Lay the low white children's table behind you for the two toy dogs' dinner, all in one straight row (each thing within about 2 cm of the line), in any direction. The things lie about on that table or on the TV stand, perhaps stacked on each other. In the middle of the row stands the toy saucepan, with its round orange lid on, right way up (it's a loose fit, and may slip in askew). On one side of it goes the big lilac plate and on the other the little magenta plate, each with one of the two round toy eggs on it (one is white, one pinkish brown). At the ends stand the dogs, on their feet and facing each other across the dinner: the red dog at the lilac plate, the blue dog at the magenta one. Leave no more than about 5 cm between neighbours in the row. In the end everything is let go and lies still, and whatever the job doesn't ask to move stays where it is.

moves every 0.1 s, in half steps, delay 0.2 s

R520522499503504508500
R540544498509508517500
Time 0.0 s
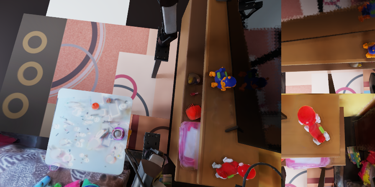C580 R579627182547588494486501401098 L602628358544589492486498401098

R544548497509508517500
R554546506508512515500
R557534513505516509500
R564538518505520509500
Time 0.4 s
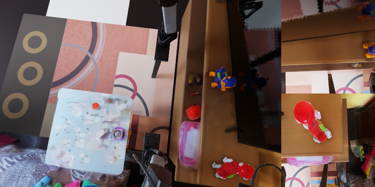C580 R585635182537593497482504402098 L602628358544589492486498401098

R568538518504522510500
R568536520501524506500
R566534524499524504500
R561534525499524504500
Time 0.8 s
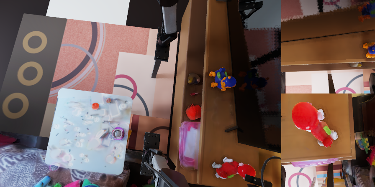C580 R594645185526596498474505404098 L602628358544589492486498401098

R556530524496524503500
R545518517496520499500
R539510514495516497500
R536506513495514495500
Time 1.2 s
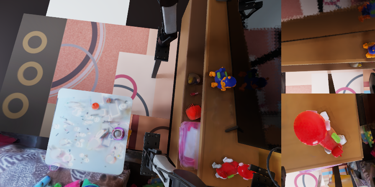C580 R601654190519598496465503406098 L602628358544589492486498401098

R536506513495512495500
R532506513497510494500
R530500510497508494500
R528498508497506492500
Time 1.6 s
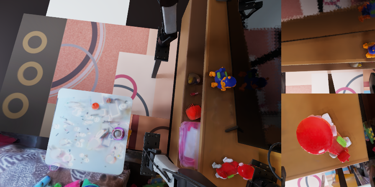C580 R604657192517598494460502408098 L602628358544589492486498401098

R528498508496506490500
R526500510496504490500
R520506511497504494500
R513508508
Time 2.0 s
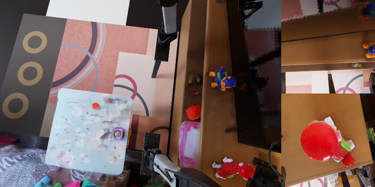C580 R607658193520598493457502410098 L602628358544589492486498401098

R509508505
R509508503
R509508505
R507508505
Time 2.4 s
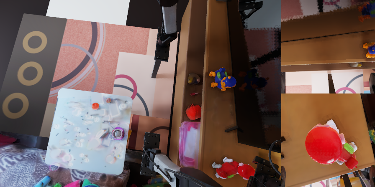C580 R608658193521598493456502410098 L602628358544589492486498401098

R507506505
R505506503
R502504500
hold
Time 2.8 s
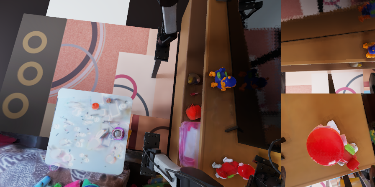C580 R608658194521597492456502410098 L602628358544589492486498401098

hold
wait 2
R508516499500500500494
R514534498500500502494
R514544498500500502495
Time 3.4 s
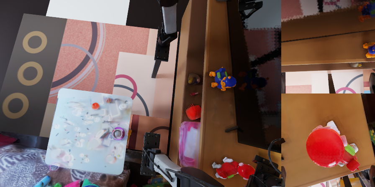C580 R609659194522597492456502410096 L602628358544589492486498401098

R510544496
R505534495
R505528495
R505528495
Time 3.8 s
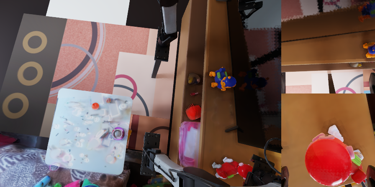C580 R611666194521597492456502410091 L602628358544589492486498401098

R503526493
R501520494
R501516494
R503516493
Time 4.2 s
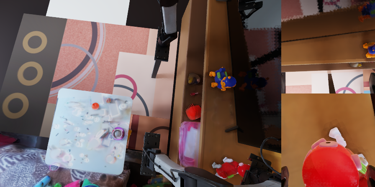C580 R612671194521597492456502410091 L602628358544589492486498401098

R501516492
R501516492
R501514492
R501508494
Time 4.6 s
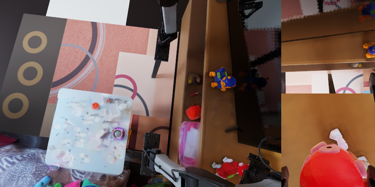C580 R613673194521597492456502410091 L602628358544590492486498401098

R499504494
R501502494
R501502494
R501502494
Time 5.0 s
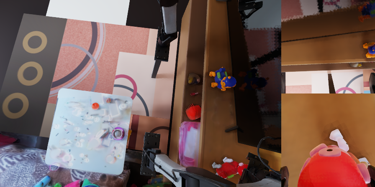C580 R613674194521597492456502410091 L602628358544590492486498401098

R501500494
R499498494500500498460
R501498496500500498460
R500498498500500498460
R498498500500500500460
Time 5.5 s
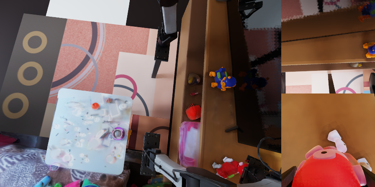C580 R613674193521597491456502410064 L602628358544590492486498401098

R498498500500500500460
R498498500500500500460
hold
hold
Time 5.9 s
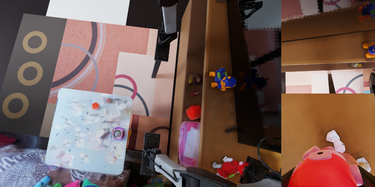C580 R613674193521597491456502410064 L602628358544590492486498401098

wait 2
R496462501499498494490
R494426501498498490490
R476412518500492488490
R471398535499488480490
R463412548499484480490
R445446561500478488490
R437482566500474498490
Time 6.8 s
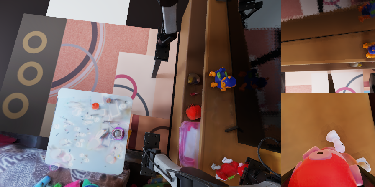C580 R608665196525597492459502409064 L602628358544590492486498401098

R440494568500472500490
R447490573502468498490
R451482574501466496490
R453480576503464493490
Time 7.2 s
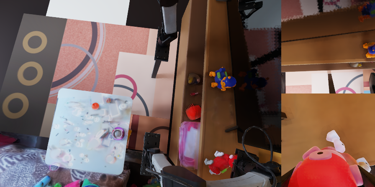C580 R596666206522597494472501404064 L602628358544590492486498401098

R451480576503462493490
R447482575503460495490
R447482575503460495490
R444484571503458495490
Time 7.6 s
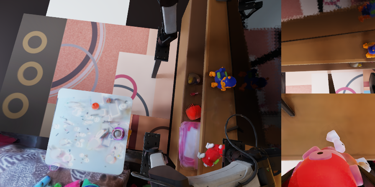C580 R588666217523597499492501400064 L602628358544590492486498401098

R440484570504456497490
R438486568502456498490
R436488567502454498490
R433492565502452500490
